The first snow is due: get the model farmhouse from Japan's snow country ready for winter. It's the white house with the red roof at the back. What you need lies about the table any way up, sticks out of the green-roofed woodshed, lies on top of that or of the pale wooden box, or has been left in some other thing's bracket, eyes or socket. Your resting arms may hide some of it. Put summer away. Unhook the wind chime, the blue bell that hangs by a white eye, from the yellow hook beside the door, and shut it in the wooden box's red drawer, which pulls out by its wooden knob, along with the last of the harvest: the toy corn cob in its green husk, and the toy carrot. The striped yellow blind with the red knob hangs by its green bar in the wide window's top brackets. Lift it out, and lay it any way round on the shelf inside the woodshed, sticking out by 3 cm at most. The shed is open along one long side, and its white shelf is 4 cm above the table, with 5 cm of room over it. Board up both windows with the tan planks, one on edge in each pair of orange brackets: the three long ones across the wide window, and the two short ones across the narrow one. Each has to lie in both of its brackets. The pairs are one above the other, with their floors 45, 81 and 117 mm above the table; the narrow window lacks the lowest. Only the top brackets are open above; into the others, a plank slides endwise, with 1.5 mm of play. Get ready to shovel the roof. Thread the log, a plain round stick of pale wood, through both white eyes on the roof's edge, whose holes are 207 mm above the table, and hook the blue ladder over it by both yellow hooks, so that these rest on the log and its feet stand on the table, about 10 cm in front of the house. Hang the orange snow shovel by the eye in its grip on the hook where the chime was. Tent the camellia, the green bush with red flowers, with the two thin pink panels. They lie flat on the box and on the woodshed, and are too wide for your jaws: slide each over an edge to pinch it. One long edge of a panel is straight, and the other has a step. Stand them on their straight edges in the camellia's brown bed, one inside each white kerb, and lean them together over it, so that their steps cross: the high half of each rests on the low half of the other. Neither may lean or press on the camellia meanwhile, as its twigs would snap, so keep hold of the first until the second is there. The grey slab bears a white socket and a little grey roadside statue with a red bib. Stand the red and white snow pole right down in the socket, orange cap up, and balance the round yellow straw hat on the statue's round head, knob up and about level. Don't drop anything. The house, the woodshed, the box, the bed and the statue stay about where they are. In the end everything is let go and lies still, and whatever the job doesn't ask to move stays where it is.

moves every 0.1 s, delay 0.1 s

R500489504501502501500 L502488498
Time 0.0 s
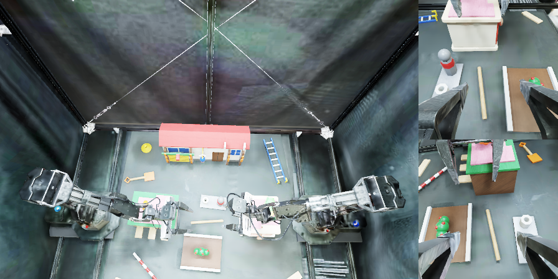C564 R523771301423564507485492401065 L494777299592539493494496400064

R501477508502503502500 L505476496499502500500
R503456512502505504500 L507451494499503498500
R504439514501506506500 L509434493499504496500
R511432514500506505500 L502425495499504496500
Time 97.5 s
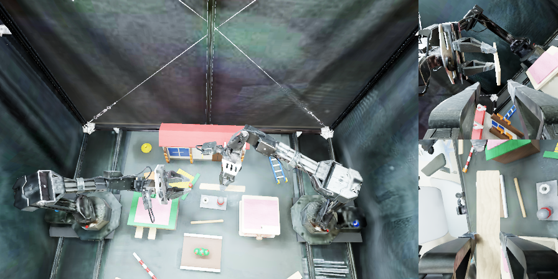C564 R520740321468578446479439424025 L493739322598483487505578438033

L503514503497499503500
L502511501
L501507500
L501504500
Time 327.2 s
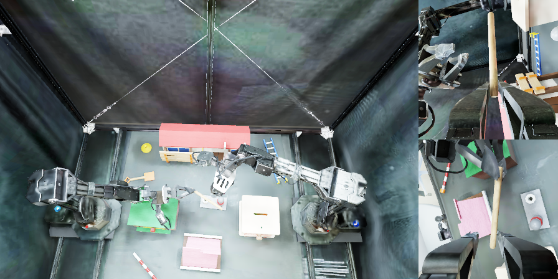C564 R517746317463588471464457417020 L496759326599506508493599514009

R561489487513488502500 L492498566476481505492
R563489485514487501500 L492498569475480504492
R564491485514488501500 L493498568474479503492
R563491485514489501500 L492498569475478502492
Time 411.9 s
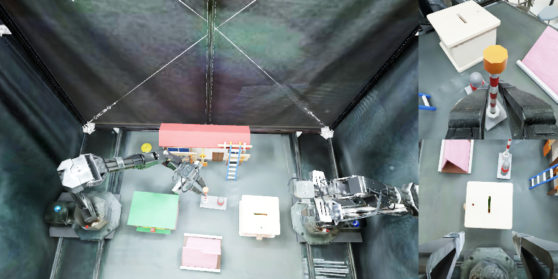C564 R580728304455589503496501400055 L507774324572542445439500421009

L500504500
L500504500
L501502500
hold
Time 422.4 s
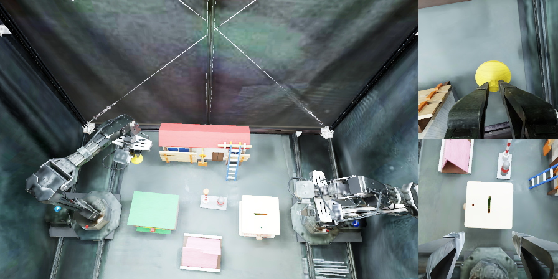C564 R580728304455589503496501400055 L436773358487595473404495529011

L551499456491525505500
L552501457495524504500
L552500457498523503500
L551498456501521501500
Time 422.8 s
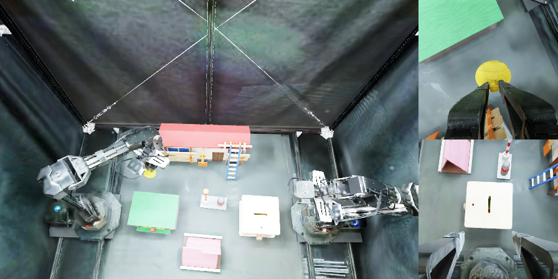C564 R580728304455589503496501400055 L453771343474593472418494557011

L550497455503521499500
L550496455503520497500
L551495455504519497500
L552494457504516496500
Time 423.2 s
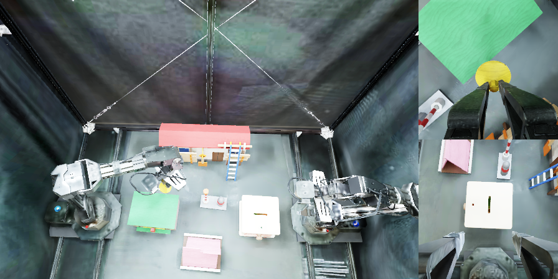C564 R580728304455589503496501400055 L470770327471594483434493575011

L553494458504515494500
L556495463504512492500
L560496467504511491500
L564501477504509490500
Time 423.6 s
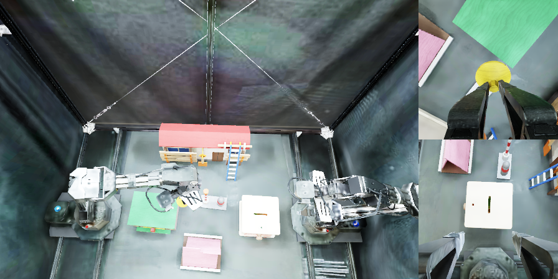C564 R580728304455589503496501400055 L489768313477597492447495585011

L567505485504507490500
L565513502504506488500
L562518515503507488500
L550521525503507489500
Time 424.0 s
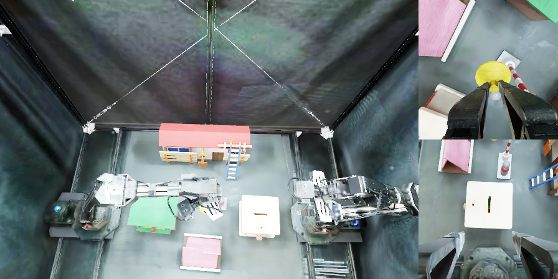C564 R580728304455589503496501400055 L511772310489599497455498589011

L538520532502506491500
L525515531502504493500
L516511525502502495500
L509504513501501497500
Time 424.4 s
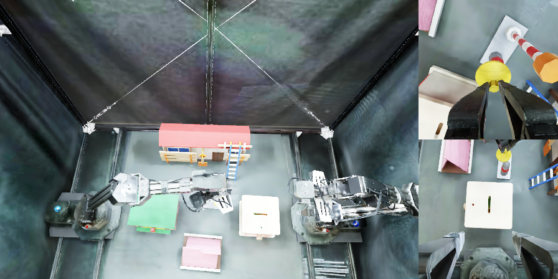C564 R580728304455589503496501400055 L520778320496600499460499592011

L506500506
L504499503
L503498503
L503498503
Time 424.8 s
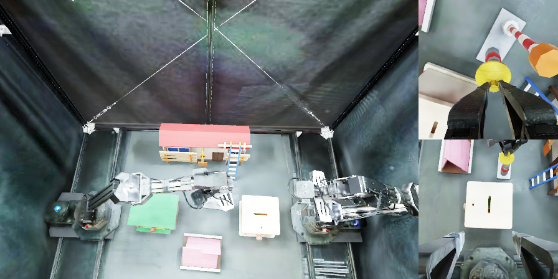C564 R580728304455589503496501400055 L521779320497600500461499592011

L502499503
L501500502
hold
hold
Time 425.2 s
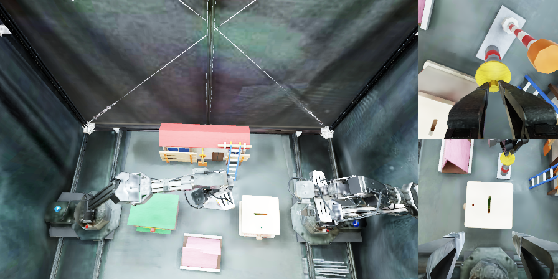C564 R580728304455589503496501400055 L522779321498600500461499592011

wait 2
L500502500
L501505501
L500509501
L498514501
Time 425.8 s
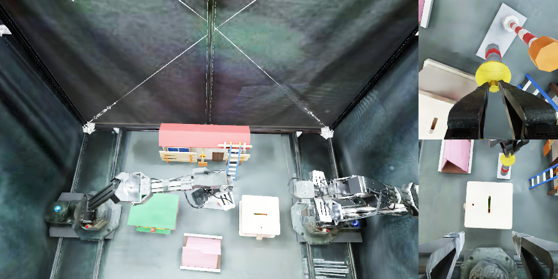C564 R580728304455589503496501400055 L523779321499600500461500592011

L497515500
L497514500
L497509500
L497505500
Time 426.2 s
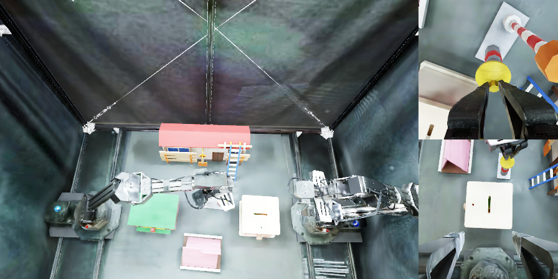C564 R580728304455589503496501400055 L523783321499600500461500592011

L497504500
L497503500
L497503500
L497503500
L498502500
hold
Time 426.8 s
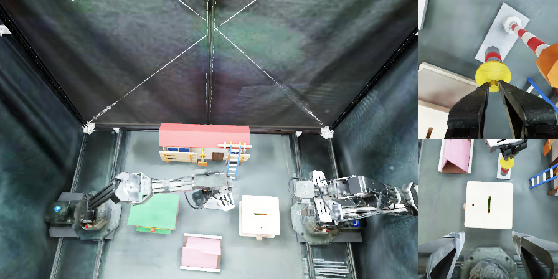C564 R580728304455589503496501400055 L522784321498600500461500592011

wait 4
L500501500
L499502501
hold
hold
hold
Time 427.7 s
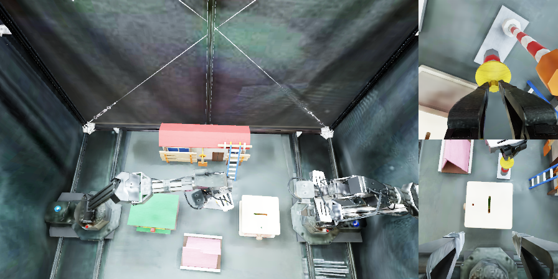C564 R580728304455589503496501400055 L522785322497600500461499592011

L501498500
L501498500
L500498500
L500498500
hold
L500498500
L500498500
L501498500
L500498500
L500498500
L500500500
L501502500
L500505500
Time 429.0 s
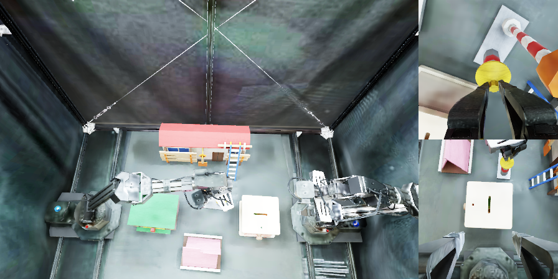C564 R580728304455589503496501400055 L522785322498600500461500592011

L500507500
L500507500
L500506500
L500505500
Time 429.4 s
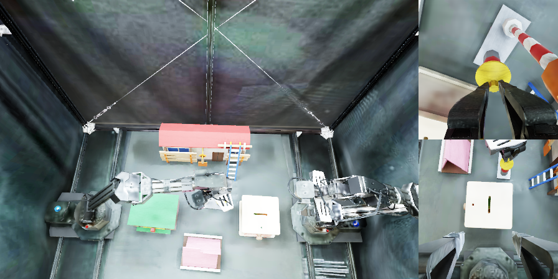C564 R580728304455589503496501400055 L522787322498600500461500592011

L500503500
hold
hold
hold
L500501500500500500514
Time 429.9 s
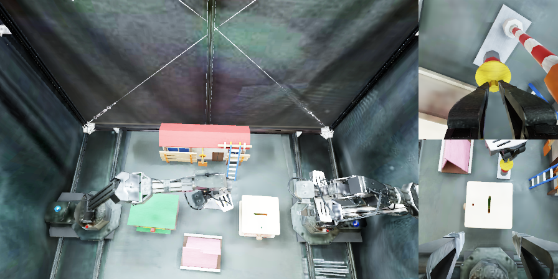C564 R580728304455589503496501400055 L522788322498600500461500592011

L500501500500500500513
L500501500500500500509
hold
hold
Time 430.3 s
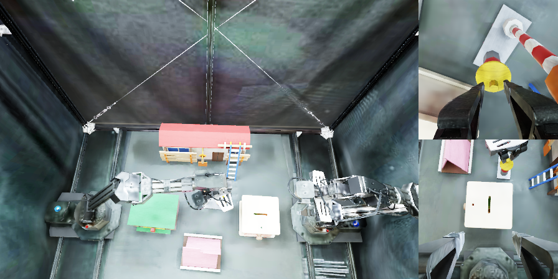C564 R580728304455589503496501400055 L522788322498600500461500592023

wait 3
L500491500
L500482500
L504470497501496498500
L507462494502492497500
L509461483502482494500
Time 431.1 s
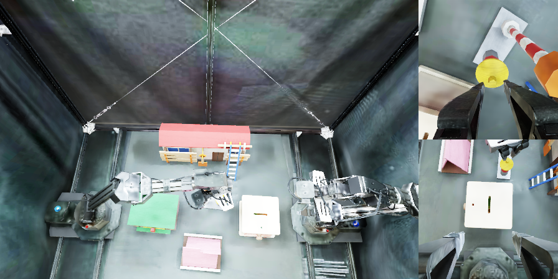C564 R580728304455589503496501400055 L522781322498600500456499590023

L509462474501474492500
L503463471499470492500
L496461473496469491500
L486460481493468492500
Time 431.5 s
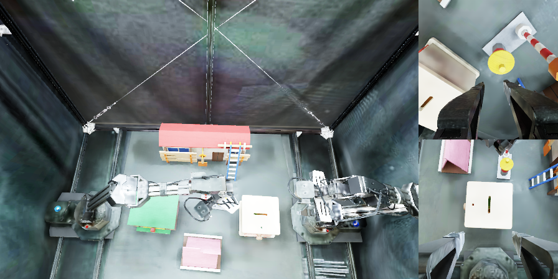C564 R580728304455589503496501400055 L523770315505600501427503568023

L477463485491467494500
L468467488489468497500
L462469491488468498500
L455473494487468499540
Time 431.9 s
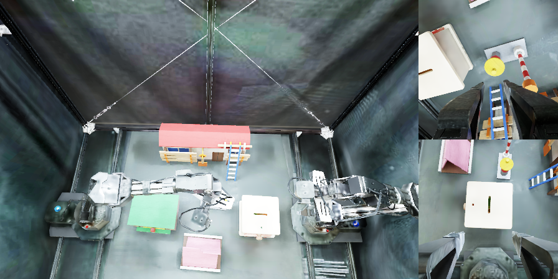C564 R580728304455589503496501400055 L513757311511599493406513531023

L450475496487467499540
L445480495487467499527
L443483493488467499508
L441487493490466499500
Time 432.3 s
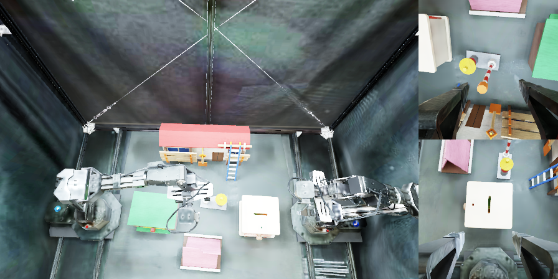C564 R580728304455589503496501400055 L494748310518597484402516488063

L440490493491466498500
L439491496493466497500
L440491498495465496500
L443492500495465496500
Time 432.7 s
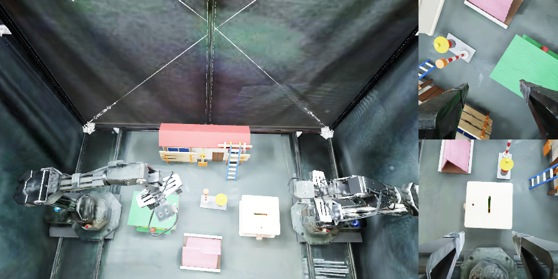C564 R580728304455589503496501400055 L471742310530595487419518445063

L445492499494467497500
L448492498492468497500
L450492497490468498500
L453491496490468499500
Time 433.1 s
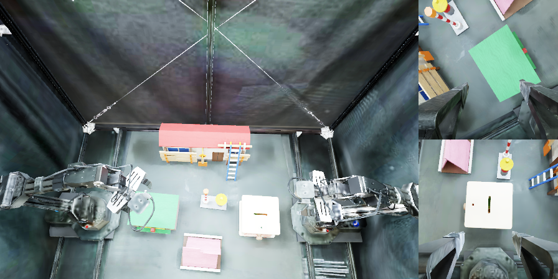C564 R580728304455589503496501400055 L450736311541591493451515414063

L455490495489468499500
L463492496490472499500
L471494497492476500500
L482497498494483501500
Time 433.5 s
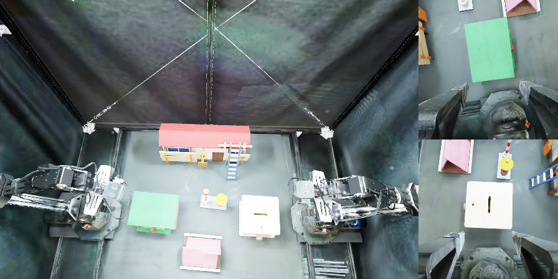C564 R580728304455589503496501400055 L434731310548588497488504401063

L490498498496489502500
L499501499498495503500
L504503499500498503500
L508503499500500503500
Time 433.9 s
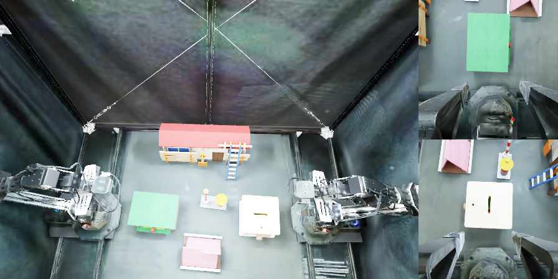C564 R580728304455589503496501400055 L429729310549587499497500400063

L509503499500501503500
L509504498500500503500
L509504499500500503500
L507503499
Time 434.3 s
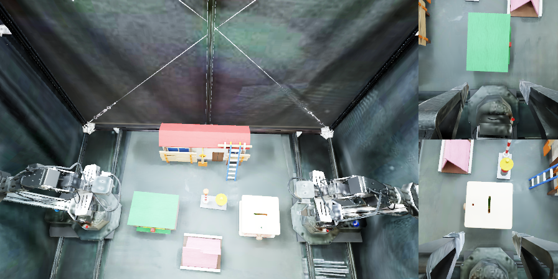C564 R580728304455589503496501400055 L430730310548588499497500400063

L505501499
L503500499
L502499500
hold
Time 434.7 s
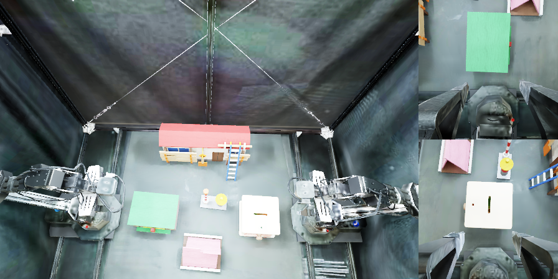C564 R580728304455589503496501400055 L431731310546589499497500400063

hold
hold
hold
hold
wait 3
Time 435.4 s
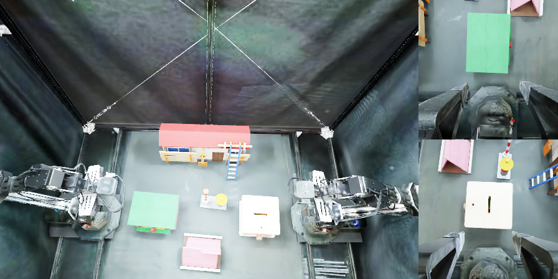C564 R580728304455589503496501400055 L431730310546589499497500400063

hold
hold
hold
hold
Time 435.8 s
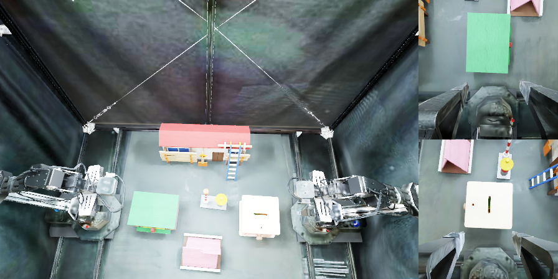C564 R580728304455589503496501400055 L431730310546589499497500400063

hold
hold
hold
hold
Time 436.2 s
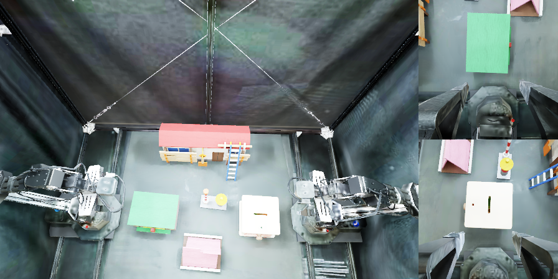C564 R580728304455589503496501400055 L431730310546589499497500400063

done
